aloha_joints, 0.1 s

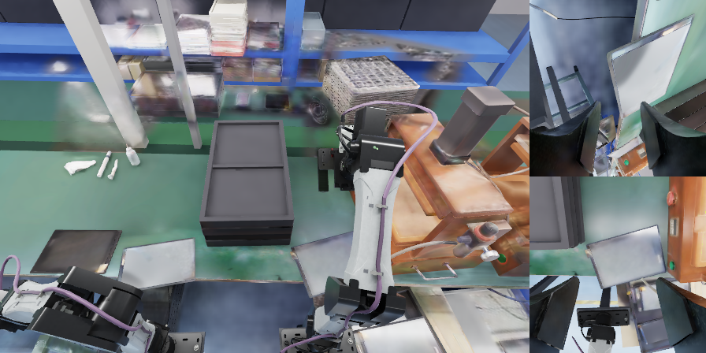R joints -12 86 115 -85 -5 -10, 292 -267 335, 56 -4 -83, -4 -100 2, 87. L joints 78 82 48 -52 28 -14, 131 387 79, 48 -4 -88, 88 2 48, 45. Camera -126 -49 865, 66 -3 -75, -4 -100 1
[1.353, 1.424, 0.840, -0.911, 0.497, -0.252, 0.52, -0.215, 1.508, 2.009, -1.480, -0.083, -0.168, 1.00]

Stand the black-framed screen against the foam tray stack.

[1.565, 1.591, 0.813, -0.874, 0.785, 0.108, 0.51, -0.215, 1.508, 2.009, -1.480, -0.083, -0.168, 1.00]
